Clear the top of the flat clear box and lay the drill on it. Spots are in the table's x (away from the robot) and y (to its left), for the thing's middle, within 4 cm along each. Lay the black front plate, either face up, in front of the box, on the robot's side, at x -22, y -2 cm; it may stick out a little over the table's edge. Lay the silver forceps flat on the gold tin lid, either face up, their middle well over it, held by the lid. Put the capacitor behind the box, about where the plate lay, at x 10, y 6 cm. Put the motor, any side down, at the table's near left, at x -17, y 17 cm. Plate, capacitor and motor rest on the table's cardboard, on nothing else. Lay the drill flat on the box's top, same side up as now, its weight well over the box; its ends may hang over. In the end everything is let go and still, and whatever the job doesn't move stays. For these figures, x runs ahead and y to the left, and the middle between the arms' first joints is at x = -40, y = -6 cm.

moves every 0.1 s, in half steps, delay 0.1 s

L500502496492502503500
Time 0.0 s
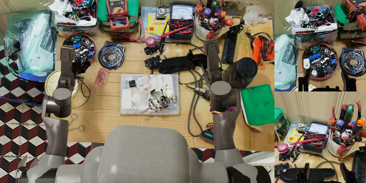C576 R565809367487557581598498517070e580772232 L448817360509561579599503486070e437772228

L499504492482504503500
L499498492476508506500
L497496492473510508500
L497496492469510509500
L500496494468510507500
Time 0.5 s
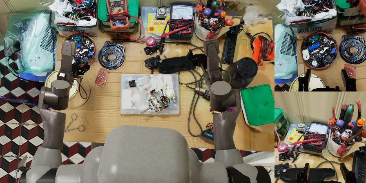C576 R565809367487557581598498517070e580772232 L447820356509577563598504480070e431772235

L497496492471512508495
L495502488469512509495
L482508479463514515495e331390620
L477512470455514518500e352374633
L460518455452516522500e375362635
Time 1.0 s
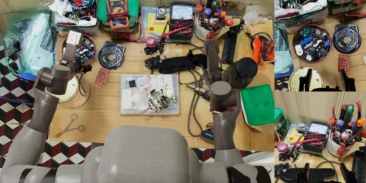C576 R565809367487557581598498517070e580772232 L451820354514588545596500471065e413763252

L450522448448518524500e398358631
L439524441452520526493e425364613
L437520445460520525493e451380590
L452520448479520518490
L473522444491522509493
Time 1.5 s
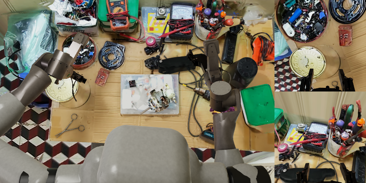C576 R565809367487557581598498517070e580772232 L445825341505599510590500456058e395738274

L483524435490520505500
L486526433492520503493e477466490
L486528431496520502493e475460486
L480524431498520504495
L484524429498520502493
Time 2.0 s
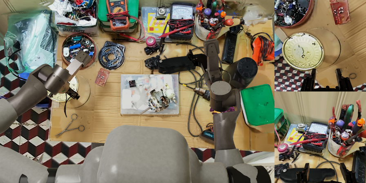C576 R565809367487557581598498517070e580772232 L440832326502600505580501440047e390731271

L486526429496520500494
L486530425494520500500
L486530425496520502492
L486528425496518502493
L488524431496516500500e491482489
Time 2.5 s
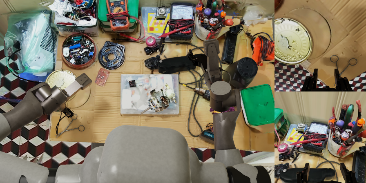C576 R565809367487557581598498517070e580772232 L436838310501600503568502427036e386726265

L492516452496512500500e494484497
L493512464498510502494
L496510472500510500494
L495512468498508500500
L496510472496506500500
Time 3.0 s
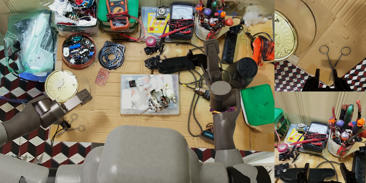C576 R565809367487557581598498517070e580772232 L434842300501600502561501420029e384724263

L496508478
L496506480498504500500
L498506480500506500500
L501506482
L498506480498504500500
